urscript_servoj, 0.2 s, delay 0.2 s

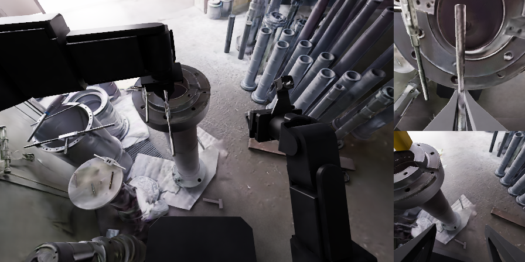R joints 4 3 7 -125 -7 1 68, 490 -140 404, 77 19 -61, 21 -98 -5, 63. L joints 71 -24 -88 95 90 82 -72, 559 115 393, -1 2 -100, 19 -98 -3, 8. Torso joints 0. Base. Camera 217 23 784, 50 0 -86, 1 -100 0
servoj([0.0636, 0.0461, 0.1297, -2.1732, -0.1146, 0.0203, 1.1925]) # right
rq_move(94) # right
servoj([1.2355, -0.4169, -1.5312, 1.6595, 1.5705, 1.4334, -1.2565]) # left
rq_move(236) # left
set_torso([0.000])
set_base([0.000, 0.000, 0.0000])

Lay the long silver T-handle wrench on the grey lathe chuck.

servoj([-0.0528, 0.0142, 0.2342, -2.1554, -0.1031, 0.0265, 1.3964]) # right
rq_move(138) # right
servoj([1.2322, -0.2842, -1.4940, 1.5154, 1.5705, 1.5139, -1.2414]) # left
rq_move(255) # left
